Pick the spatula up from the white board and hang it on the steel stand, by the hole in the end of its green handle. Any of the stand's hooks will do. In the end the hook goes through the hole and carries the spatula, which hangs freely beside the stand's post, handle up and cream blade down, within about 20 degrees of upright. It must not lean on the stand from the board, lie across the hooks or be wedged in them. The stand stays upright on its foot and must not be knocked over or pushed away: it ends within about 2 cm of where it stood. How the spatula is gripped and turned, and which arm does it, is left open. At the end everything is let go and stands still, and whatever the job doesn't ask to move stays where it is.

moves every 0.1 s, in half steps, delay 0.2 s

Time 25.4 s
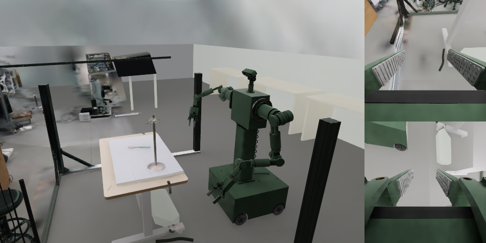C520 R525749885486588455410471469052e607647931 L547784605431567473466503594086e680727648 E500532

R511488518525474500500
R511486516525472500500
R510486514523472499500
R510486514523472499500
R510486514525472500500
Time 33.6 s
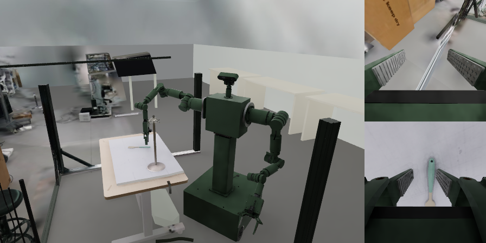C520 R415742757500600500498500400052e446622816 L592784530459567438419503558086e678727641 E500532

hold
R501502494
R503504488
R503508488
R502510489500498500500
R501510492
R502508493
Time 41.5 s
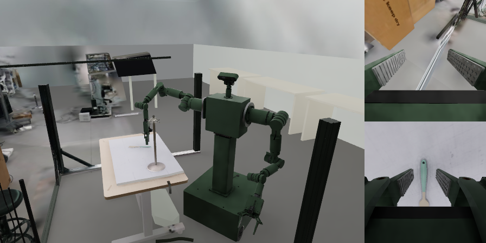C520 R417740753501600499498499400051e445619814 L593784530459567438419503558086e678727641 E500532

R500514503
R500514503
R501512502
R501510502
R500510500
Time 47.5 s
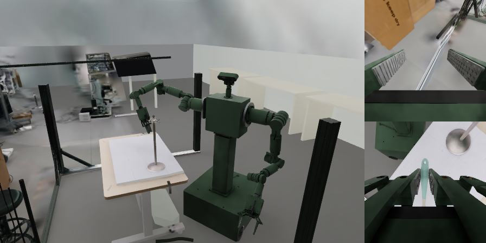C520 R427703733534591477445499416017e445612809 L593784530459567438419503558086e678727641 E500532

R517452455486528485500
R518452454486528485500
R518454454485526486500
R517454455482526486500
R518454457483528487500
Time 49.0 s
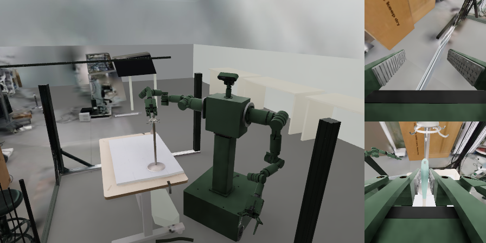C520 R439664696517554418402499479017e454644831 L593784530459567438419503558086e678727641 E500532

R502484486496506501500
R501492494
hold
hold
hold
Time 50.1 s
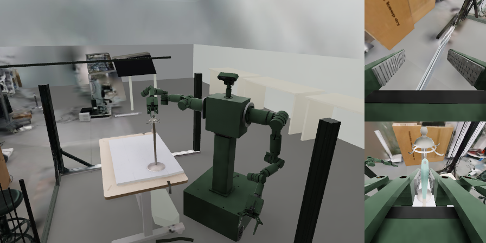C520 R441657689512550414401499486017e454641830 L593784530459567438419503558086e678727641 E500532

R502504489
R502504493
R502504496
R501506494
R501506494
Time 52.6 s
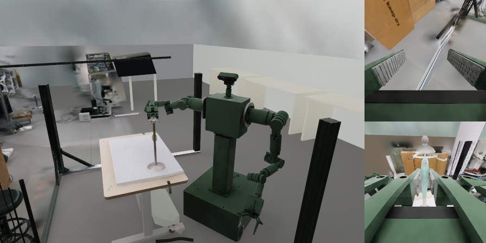C520 R442660682515518403401500484017e460669831 L593784530459567438419503558086e678727641 E500532

R500500497494500499500
hold
hold
hold
R500500500500500500514
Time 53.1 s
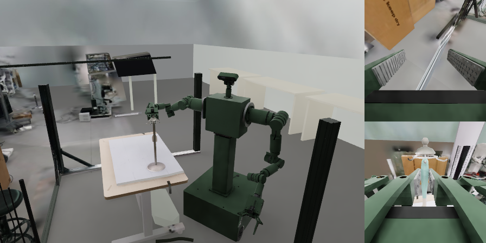C520 R442660681515513402401500484017e462675830 L593784530459567438419503558086e678727641 E500532

R500500500500500500514
R500500500500500500511
hold
hold
hold
hold
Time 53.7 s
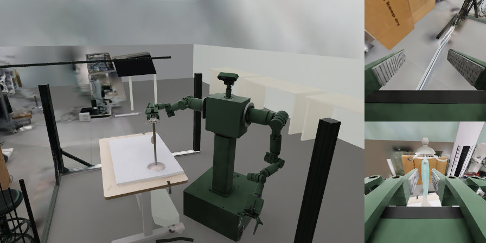C520 R442660681515513402401500484029e462675830 L593784530459567438419503558086e678727641 E500532

R498498507500500500506
R498496514500500500506
R495486526500500500510
R493476538500500500507
R491460542499502498511
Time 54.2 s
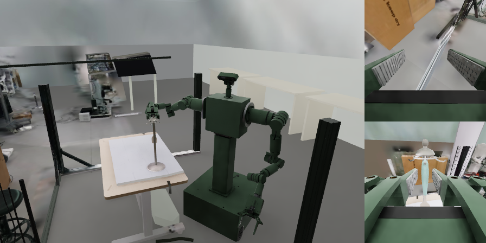C520 R442659684516513402401499484034e463674831 L593784530459567438419503558086e678727641 E500532

R492448543499502498508
R495454531500500500506
R496462518
R499480508
hold
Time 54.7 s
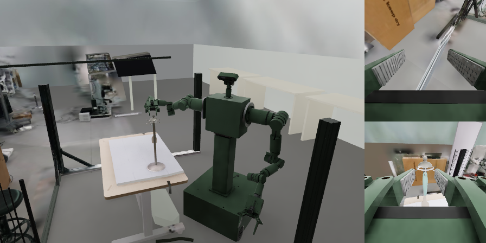C520 R440648693515512402401500485045e466672834 L593784530459567438419503558086e678727641 E500532

hold
hold
hold
hold
hold
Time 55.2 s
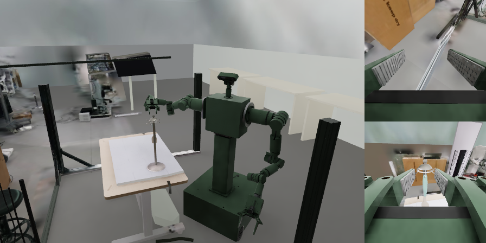C520 R440646694515512402401500485045e465670834 L593784530459567438419503558086e678727641 E500532

hold
hold
hold
hold
hold
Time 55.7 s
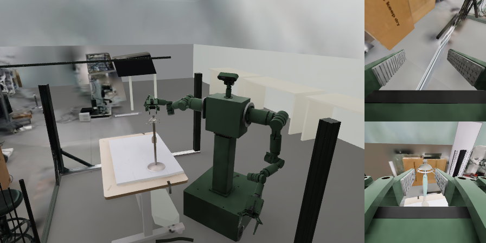C520 R440646694515512402401500485045e465670834 L593784530459567438419503558086e678727641 E500532

hold
hold
hold
hold
hold
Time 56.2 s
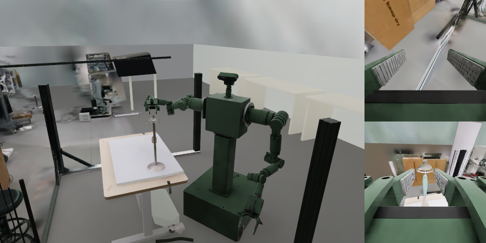C520 R440646694515512402401500485045e465670834 L593784530459567438419503558086e678727641 E500532

done
